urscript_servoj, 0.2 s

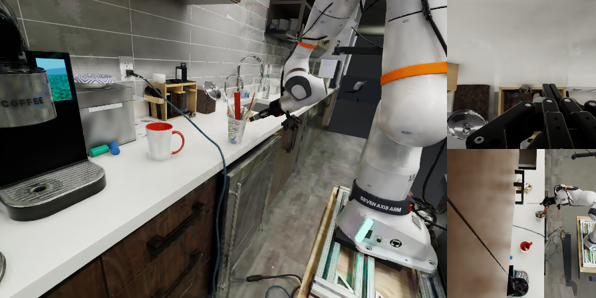R joints 3 12 -42 -137 115 137 -139, 515 -314 281, 82 1 -57, -1 100 -1, 3. Camera 91 629 554, 47 -78 -40, -83 -55 9
servoj([0.0534, 0.2064, -0.7414, -2.3830, 2.0138, 2.3990, -2.4253])
rq_move(248)

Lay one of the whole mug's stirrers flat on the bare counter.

servoj([0.0276, 0.3139, -0.7350, -2.3791, 2.0851, 2.2978, -2.4862])
rq_move(255)
